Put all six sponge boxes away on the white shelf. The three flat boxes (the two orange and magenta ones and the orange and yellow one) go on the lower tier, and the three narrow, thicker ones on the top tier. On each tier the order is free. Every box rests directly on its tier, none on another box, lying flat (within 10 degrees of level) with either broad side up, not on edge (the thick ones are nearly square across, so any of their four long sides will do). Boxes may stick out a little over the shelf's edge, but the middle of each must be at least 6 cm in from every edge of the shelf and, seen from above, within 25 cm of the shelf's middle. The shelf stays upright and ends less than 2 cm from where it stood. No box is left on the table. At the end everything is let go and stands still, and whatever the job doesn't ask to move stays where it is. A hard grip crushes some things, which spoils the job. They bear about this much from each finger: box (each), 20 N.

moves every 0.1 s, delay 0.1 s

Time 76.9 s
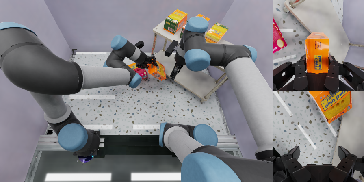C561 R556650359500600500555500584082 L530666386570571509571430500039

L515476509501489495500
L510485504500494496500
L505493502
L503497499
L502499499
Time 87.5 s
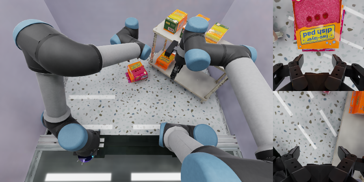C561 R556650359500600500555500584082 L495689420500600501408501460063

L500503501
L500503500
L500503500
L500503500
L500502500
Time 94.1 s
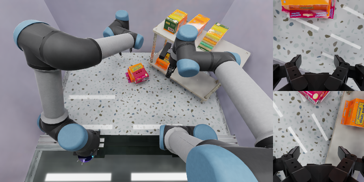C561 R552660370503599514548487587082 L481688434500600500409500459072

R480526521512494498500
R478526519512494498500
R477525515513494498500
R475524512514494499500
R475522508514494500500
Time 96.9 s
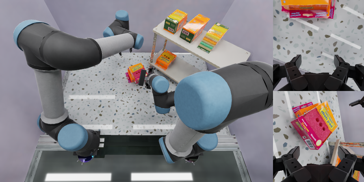C561 R520685381486571569518433572082 L481688434500600500409500459072

R491513510511486497500
R491513507512486496500
R492511504512486496500
R493510501513487495500
R494509498513487495500
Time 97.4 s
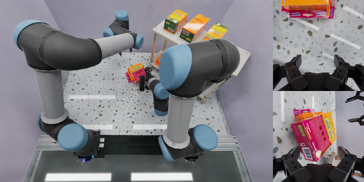C561 R515690384473558577501420561082 L481688434500600500409500459072

R494508496512489495500
R496506494511490495500
R497504494510491495500
R498504494509492495500
R498503495507494496500
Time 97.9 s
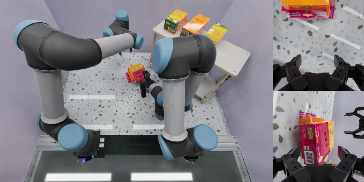C561 R513693382464546581486411544082 L481688434500600500409500459072

R499502496504497498500
R500501498
hold
hold
hold
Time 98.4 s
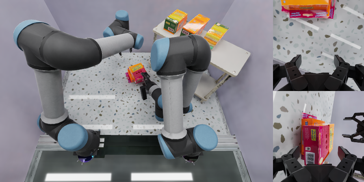C561 R512693381462543582483410539082 L481688434500600500409500459072

hold
R496506511
R487516530
R482519538
R487512525
R496504508
hold
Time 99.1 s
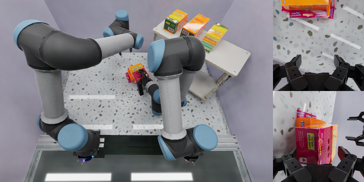C561 R508698391462543582482410539082 L481688434500600500409500459072

hold
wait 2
R500494498501501500488
R500488497502501501488
R501483497502500501488
R501488499
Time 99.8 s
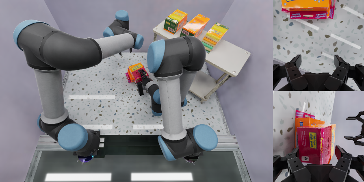C561 R508696391462542583483409538070 L481688434500600500409500459072

R501487498503500501485
R501486498506500502485
R500484499506500503475
R499488502505500503488
R499493503503500502483
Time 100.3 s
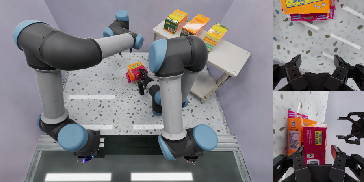C561 R508691390461536585485407533050 L481688434500600500409500459072

R499495503502500501492
R499495501501500500493
R499494501
R500488500
R500484500
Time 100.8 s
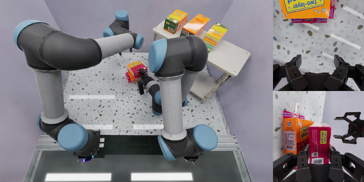C561 R508689391461534586486406531037 L481688434500600500409500459072

R500487500
R500493501
R500498501
R500498500
R500498500
R500498500
R500498501
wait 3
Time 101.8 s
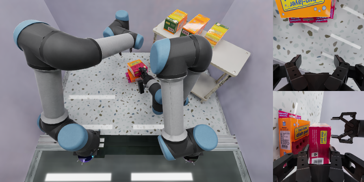C561 R508685391461533586486406530037 L481688434500600500409500459072

hold
R502496500499501500500
R507489500498506500500
R514478499496511500500
R521468496495517500500
R527461489494520500500
R532458481495522500500
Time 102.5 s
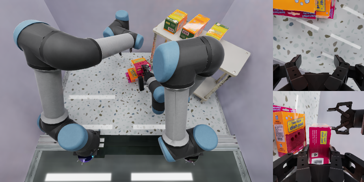C561 R513677390474538589490408537037 L481688434500600500409500459072

R535459475496521499500
R534463472498519499500
R529472474499515499500
R519482481499510500500
R509493491499505500500
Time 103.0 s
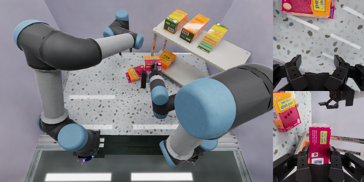C561 R528660380501542591500409542037 L481688434500600500409500459072

R502499498
hold
hold
hold
hold
hold
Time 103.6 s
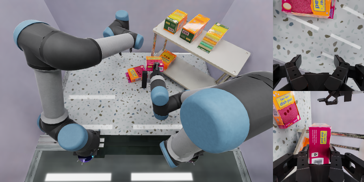C561 R529659379504543590501410543037 L481688434500600500409500459072

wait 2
R511502507499504501500
R541504523496516502500
R578505539492530502500
R605503542491540503500
R605499532492538503500
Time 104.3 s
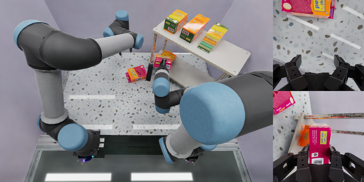C561 R547661388524549584514413547037 L481688434500600500409500459072

R578498517495528502500
R538497506498513501500
R510498501500504500500
hold
hold
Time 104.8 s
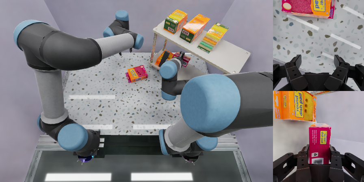C561 R571661394547554570530416545037 L481688434500600500409500459072

hold
hold
R503507504500502500500
R509524512499507500500
R515540517499512500500
R514539515500512500500
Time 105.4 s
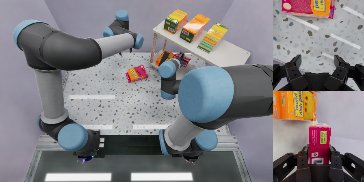C561 R573665397550555567533416544037 L480688434500600500409500459072

R507522507500507500500
R501506502
hold
hold
hold
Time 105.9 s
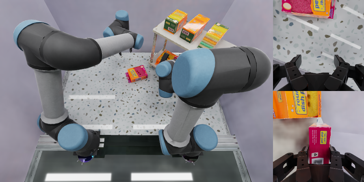C561 R576673399556555562536416541037 L480688434500600500409500459072

R501500502501500500513
R503501503501500500513
R500507500500500500520
R497512497499499500509
R494515494499499500507
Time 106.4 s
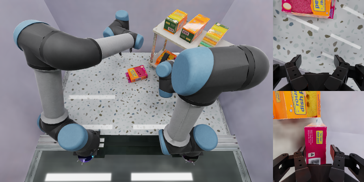C561 R576673400556554563537416540050 L480688434500600500409500459072

R494515493
R496511495
R497512495500500499506
R497514495500500499506
R495518494500500500506
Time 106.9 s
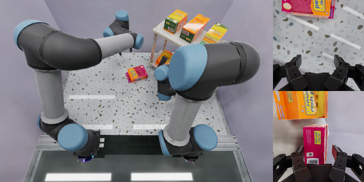C561 R574679397556554563536416540060 L480688434500600500409500459072

R496517495
R496515495
R498510496
R496506494
R494503492
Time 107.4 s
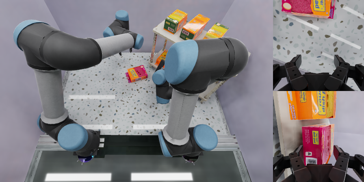C561 R572685396555554563536416540063 L480688434500600500409500459072

R492502491
R493501492
R495501492
R496501493
R495496493
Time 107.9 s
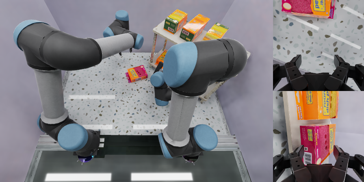C561 R570685392555554563536416540063 L480688434500600500409500459072

R494490493
R494486492
R494486492
R496491494
R498496497
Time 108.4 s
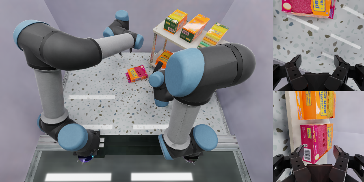C561 R567681390555554563536416540063 L480688434500600500409500459072

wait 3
R496502500499498500500
R484508505498492501500
R467516510497483503500
R450523513497474504500
R435525512497466503500
